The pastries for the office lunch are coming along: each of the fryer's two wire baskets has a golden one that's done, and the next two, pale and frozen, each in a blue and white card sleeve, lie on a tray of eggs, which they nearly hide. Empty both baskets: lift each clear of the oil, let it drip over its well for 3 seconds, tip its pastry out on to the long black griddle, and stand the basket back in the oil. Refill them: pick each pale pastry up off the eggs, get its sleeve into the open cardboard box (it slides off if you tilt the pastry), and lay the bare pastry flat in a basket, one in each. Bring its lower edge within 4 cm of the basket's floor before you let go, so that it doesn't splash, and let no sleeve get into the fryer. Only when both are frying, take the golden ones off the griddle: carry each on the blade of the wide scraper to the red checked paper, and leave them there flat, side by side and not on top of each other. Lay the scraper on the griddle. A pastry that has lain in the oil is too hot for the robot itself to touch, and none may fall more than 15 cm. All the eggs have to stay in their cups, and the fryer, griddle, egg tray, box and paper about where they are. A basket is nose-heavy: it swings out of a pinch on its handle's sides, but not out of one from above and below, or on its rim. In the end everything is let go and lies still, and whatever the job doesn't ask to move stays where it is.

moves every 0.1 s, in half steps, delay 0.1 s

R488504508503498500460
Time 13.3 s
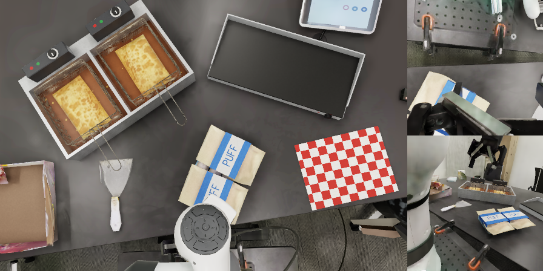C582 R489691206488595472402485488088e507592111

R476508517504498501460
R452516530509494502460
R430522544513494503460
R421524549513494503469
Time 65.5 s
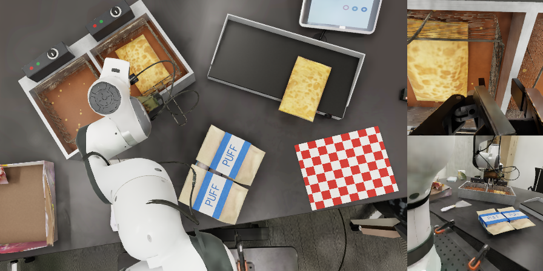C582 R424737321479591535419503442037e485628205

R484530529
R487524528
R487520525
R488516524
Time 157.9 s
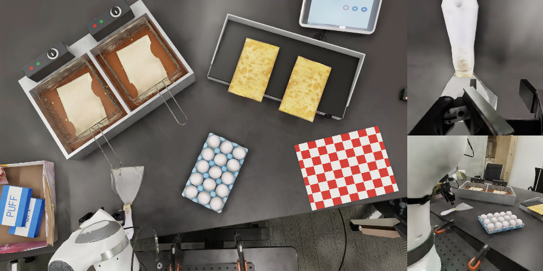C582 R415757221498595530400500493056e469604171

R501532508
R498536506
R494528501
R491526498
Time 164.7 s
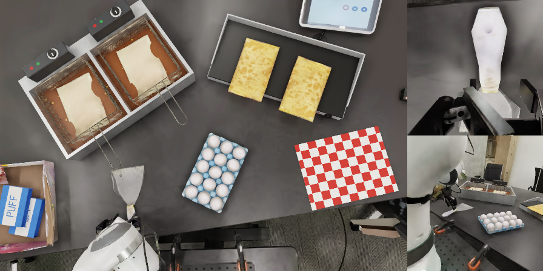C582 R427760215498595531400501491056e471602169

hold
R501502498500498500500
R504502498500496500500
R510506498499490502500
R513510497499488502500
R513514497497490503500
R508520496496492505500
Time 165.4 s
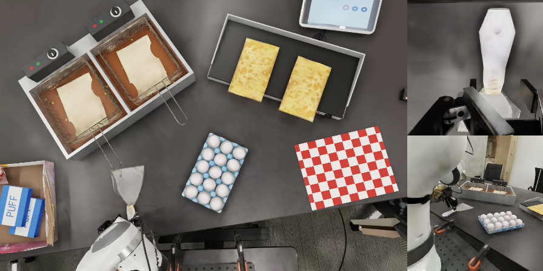C582 R429761216498595532401502485056e471602170

R502522494495496506500
R498524496495500506500
R495520493496502505500
R492520494496502505500
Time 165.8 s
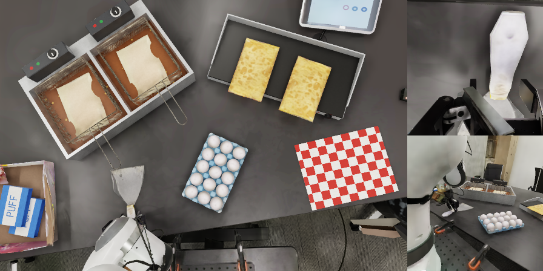C582 R430763216496595532402502482056e470604172

R492520491496502505500
R492516491496502505500
R495514493496504505500
R495510493495504503500
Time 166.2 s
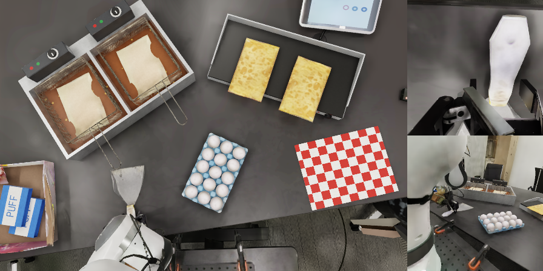C582 R430766216496595532402502481056e469606174

R495506493496504505500
R495502493496502505460
R495500493496502505460
R497500495497504503460
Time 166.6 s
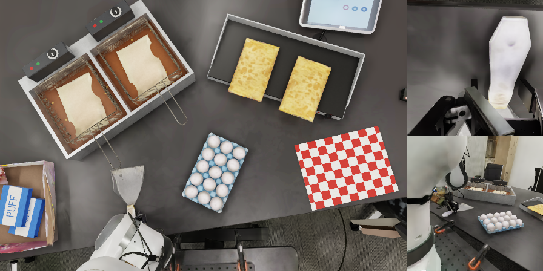C582 R430767216495595532402501481049e468606175

R496500492496504502460
R496500492496502502465
R496500492496502502469
R499500494496502502469
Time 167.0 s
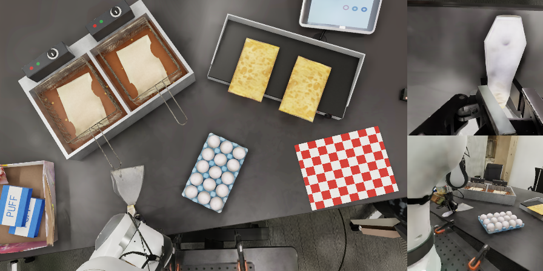C582 R430766215495595531402501482032e468606175

R500500497499502502469
hold
hold
hold
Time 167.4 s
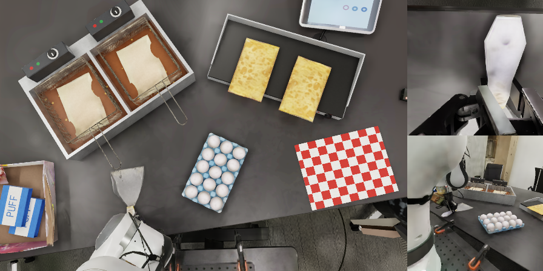C582 R429766215494595530402499483032e468606175

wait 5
R502492501
R502484501
R506464505498500499490
R509444508498502499490
R521422512496504499490
R533404514493506499490
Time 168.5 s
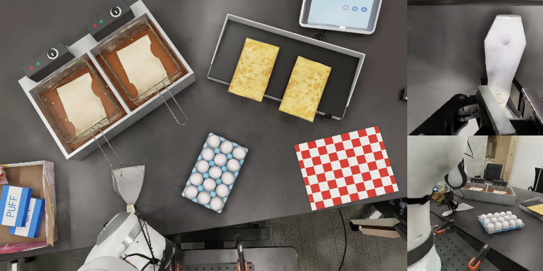C582 R429765217495596528401499485032e469605174

R538408508494504501490
R540420502494502501490
R536442491
R529462487
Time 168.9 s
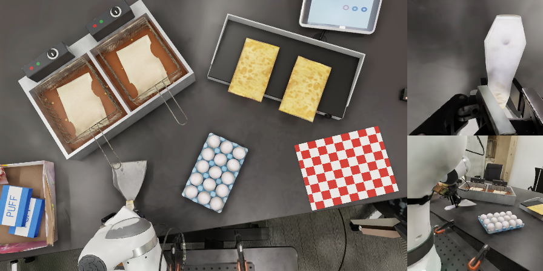C582 R431756220495597525401498489032e477600170

R521474484
R517482486
R514482489
R513482490
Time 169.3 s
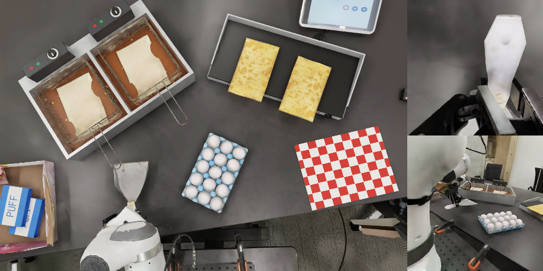C582 R433754219495597524401497489032e480598168

R512482495
R513486497
R508490499
R504496501
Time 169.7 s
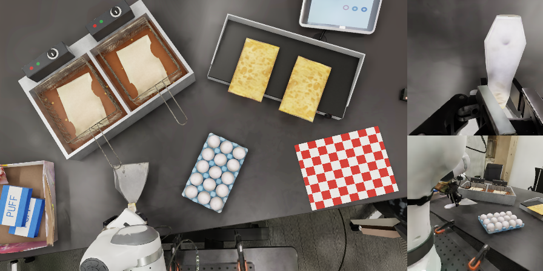C582 R434752218495597525401498488032e482597167

hold
R497504500
R496506502
R496506502
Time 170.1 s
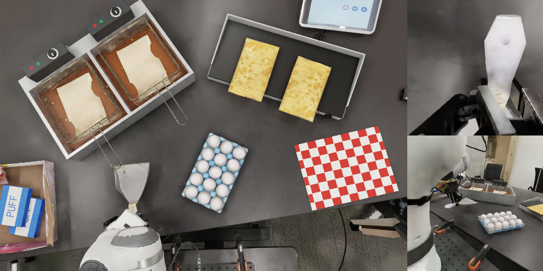C582 R435751218496597525401499488032e483596166

R497506503
R497506503
R497506503
R497506503
R497506503
R496504502
R496504502
R495502503
R495502503
R496500502
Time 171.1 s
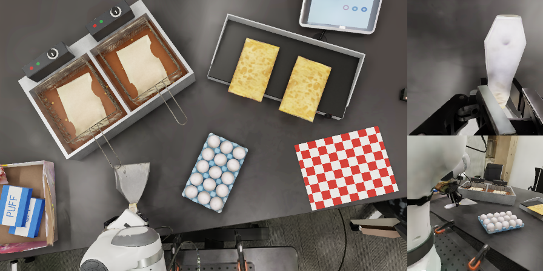C582 R435752218496597525401499488032e482596166

hold
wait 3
R509492508500502500490
R523486516498506499490
R543474533496510499490
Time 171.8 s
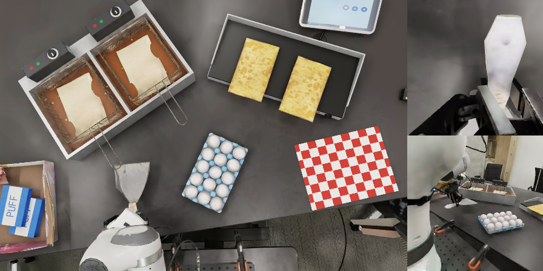C582 R435752219496597525401499489032e482596166

R564462545496512499490
R582452552495514496490
R571456530497508497490
R575452522495508496490
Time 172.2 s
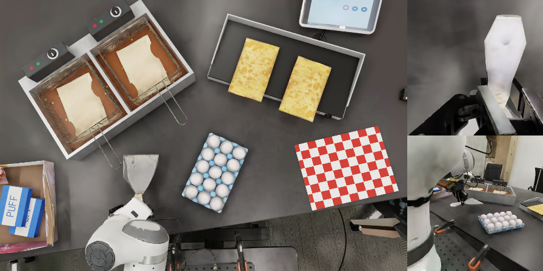C582 R441749227498597523400498497032e486595167

R577450516495510496490
R587446520494512495490
R574452514495508496490
R579450508494506498490
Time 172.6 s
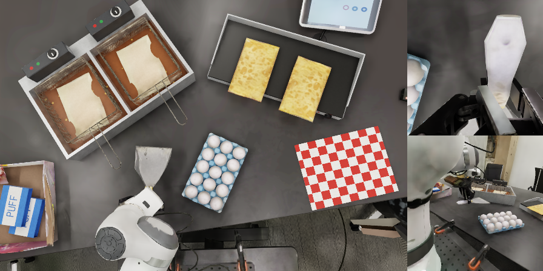C582 R450744233500598520400499504032e491593163

R585448500494506498490
R595446498491508498490
R578454494494506498490
R581452486493504499490
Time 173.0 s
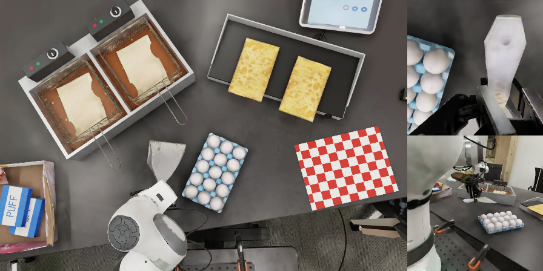C582 R460739237502598518400500510032e496591158

R586452477493504499490
R597450473492504501490
R583456475493504502490
R587456473493504502490
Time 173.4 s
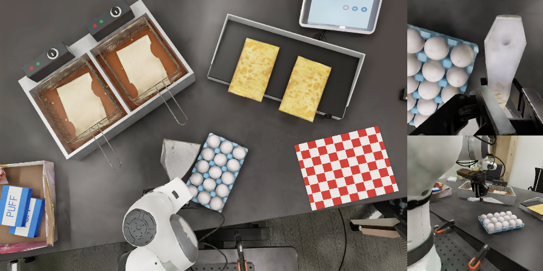C582 R469735237503599515401501513032e500589153

R588458471493502502490
R597458473493504502490
R580464475493502502490
R582470479495502503490
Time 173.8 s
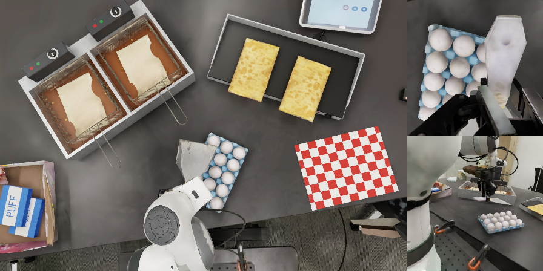C582 R483729236504599511402502517032e506588146

R583474480493502505490
R594478484492504504490
R577482485493502505490
R578486494495502503490
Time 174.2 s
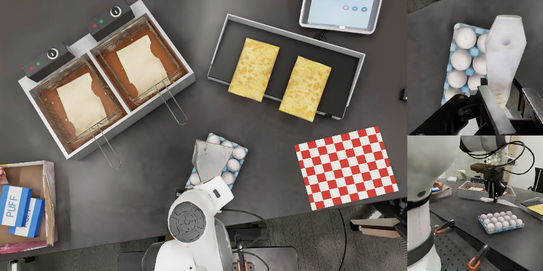C582 R495727236503600508402501520032e509588142

R580488501493502505490
R590492507492502504490
R576492508493502502490
R580498513493502502490
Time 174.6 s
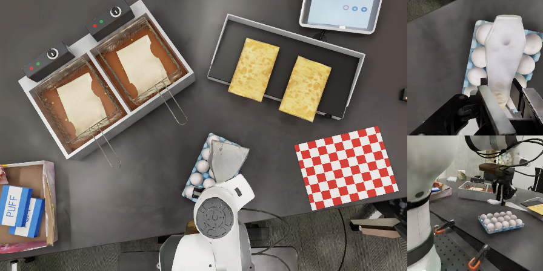C582 R506726236502600506403500523032e511588141

R581504517493502502490
R593510522490502502490
R583510519492500501490
R586512521492502501490
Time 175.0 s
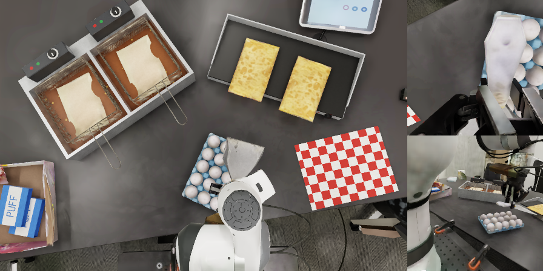C582 R517726239501600505403500526032e512588143

R588512523492502501490
R596514525490502502490
R583512522492500501490
R588512523492502501490
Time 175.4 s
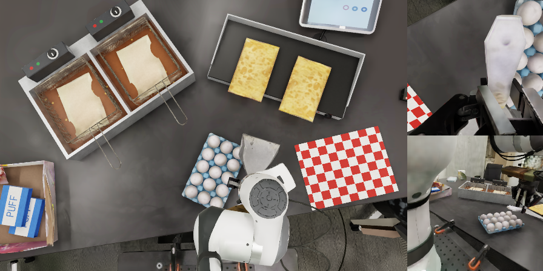C582 R529728242501600502404500528032e512589150

R586514524492502501490
R595516526490502502490
R576512521493500502490
R578522525493500502490
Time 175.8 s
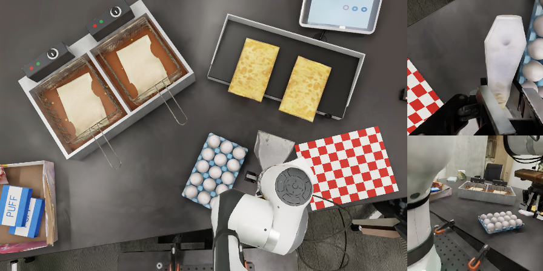C582 R540729245500600500405500531032e511591157

R575528528493500502490
R563526524493500502490
R558536527493500502490
R547542528493498502490
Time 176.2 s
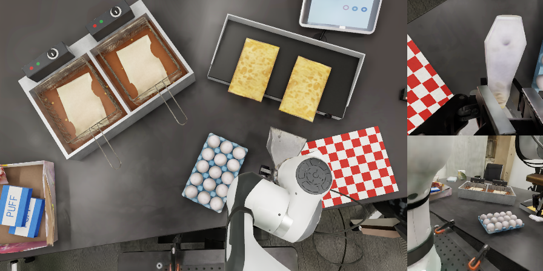C582 R550732249500600498405500533032e511594166

R535540526493498502490
R525540526
R518536522
R513530519
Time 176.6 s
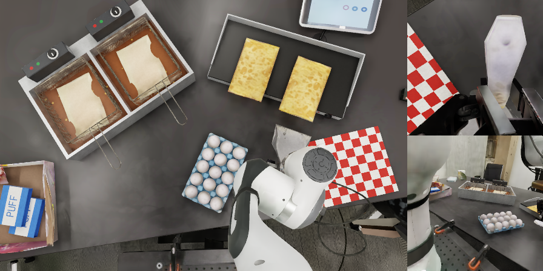C582 R554738252500600496406502533032e510597175

R513524516
R513520516
R513516513
R511514512
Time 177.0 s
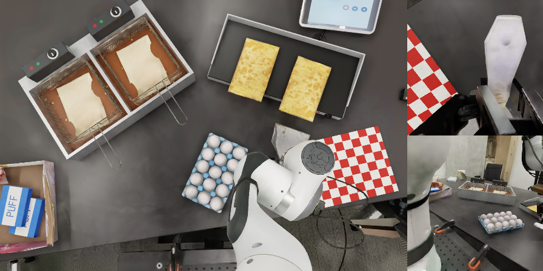C582 R554742254500600495406502533032e509600180

R511516512
R511516512
R511512509
R512508507
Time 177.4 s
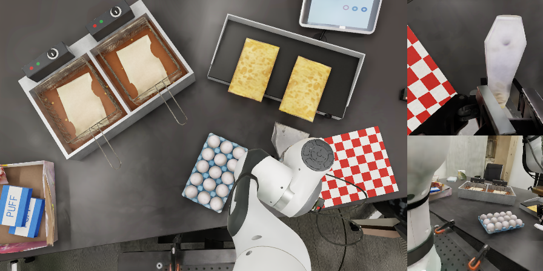C582 R555744255500600494406502533032e509602182

R511504506
R509500505
R509500505
R507500504
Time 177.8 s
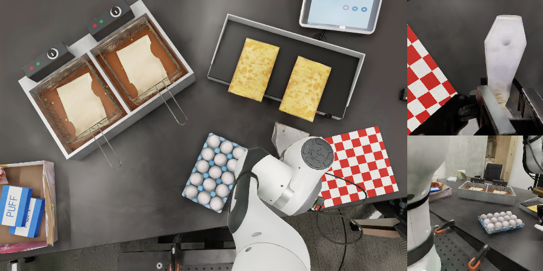C582 R555744256500600494406502533032e509602183

R509500502
R507500501
R503502500
hold
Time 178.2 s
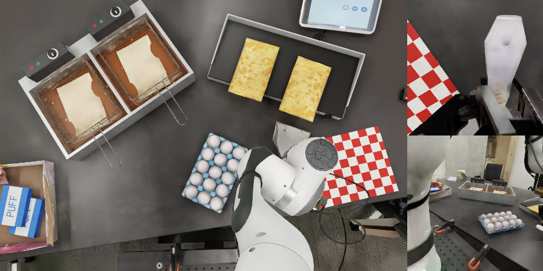C582 R556744256499600495405501532032e510602183

hold
hold
hold
hold
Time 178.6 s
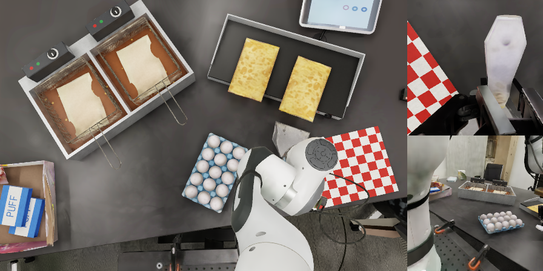C582 R556744256499600495405500532032e510602183

hold
R502498507
R504498511
R508498522
R512498533
R514498543
R516498547499500502490
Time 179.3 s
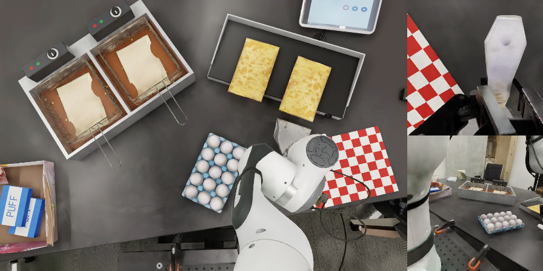C582 R557744260500600497405501532032e510603184

R516498550
R516498547
R512498533
R510494529
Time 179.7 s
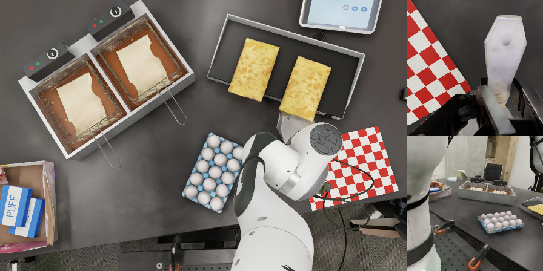C582 R560743267500600498405501532032e511606188

R508488525
R505478519
R503472513
R501474506
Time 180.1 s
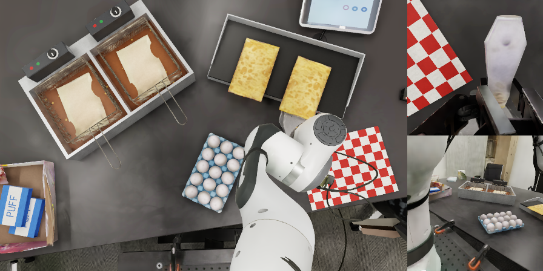C582 R561742271500600498405501532032e511608190

R498478499
R499482494
R501486493
R499486492
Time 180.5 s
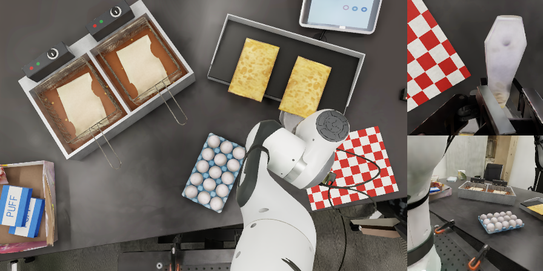C582 R561740273500600498405500532032e511608190

R499488492
R499488492
R501490493
R501492493
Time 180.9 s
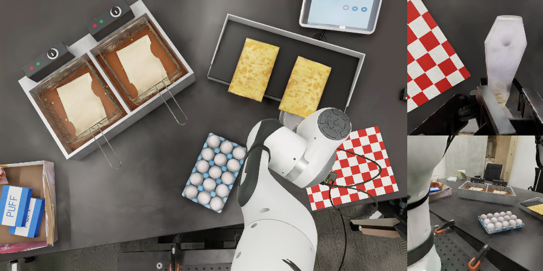C582 R561740272499600496405500532032e511608190

R501494493
R499496494
R498498496
R498500496
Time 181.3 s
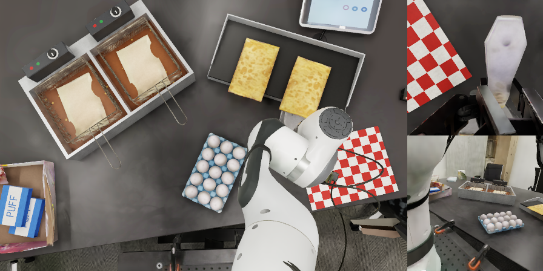C582 R562739272499600496405500531032e511608190

R498500496
R497502497
R497502497
R497498497
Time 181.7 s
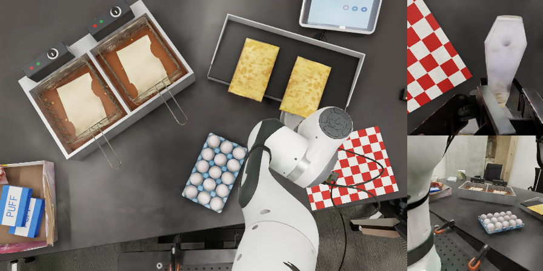C582 R562739272499600495405500532032e511607189

R497492497
R498488499
R498486499
R497490497
R497494497
R497498497
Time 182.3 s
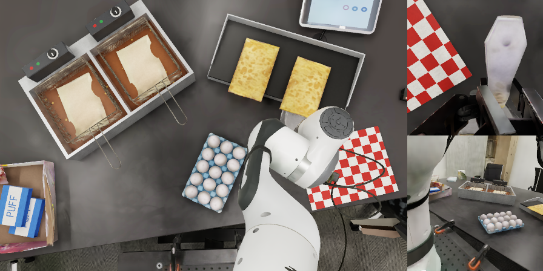C582 R561737272499600496405500532032e511607189

R498500499
R498500499
hold
R500500503
R502502507503498500490
R505506519
R509510530
R513514547504500498490
R519518562
R525524577
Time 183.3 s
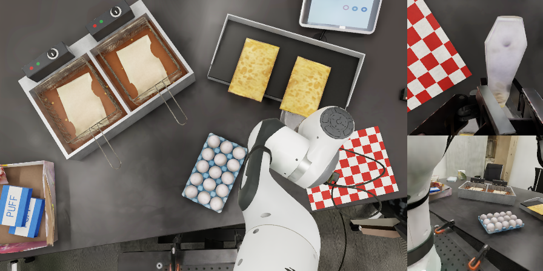C582 R562736273499600496405500532032e511607189

R528530585
R532532593504500501490
R533534599
R533534605507500501490
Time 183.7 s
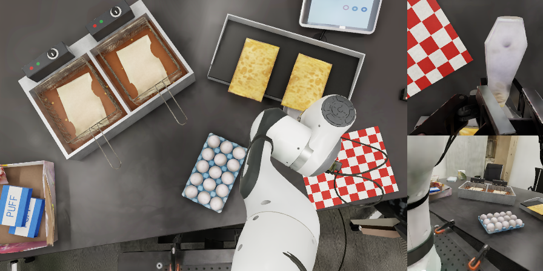C582 R565737280501600497405501531032e512611193

R532534606507500501490
R529534607507500501490
R527532600507500501490
R521532587506500502490
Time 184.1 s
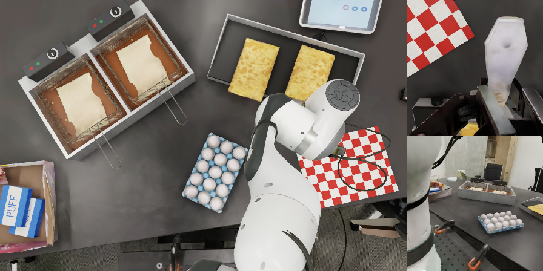C582 R569738291502600500405502531032e514618199

R519530578506500502490
R515530570506502502490
R513528563506502502490
R508528556505502504490
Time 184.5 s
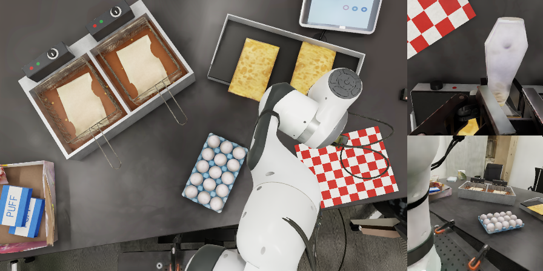C582 R571739298503600502405503531032e516623203

R507528552
R506528546
R504528545
R506530543505500504490
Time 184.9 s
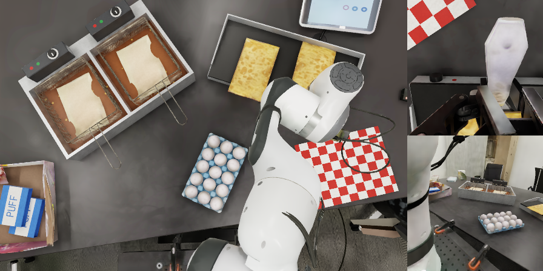C582 R573739302504600502405503532032e517626205

R504530542505500504490
R502530538
R499528533
R499528530
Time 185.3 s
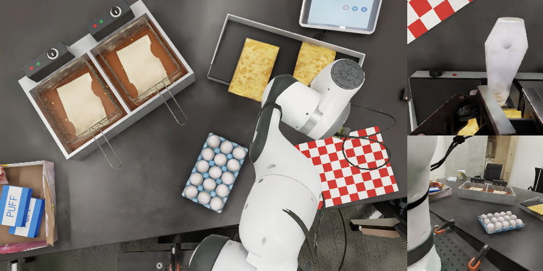C582 R574740304504600503405503531032e518628206

R497528526
R498528524
R497528523
R498526522
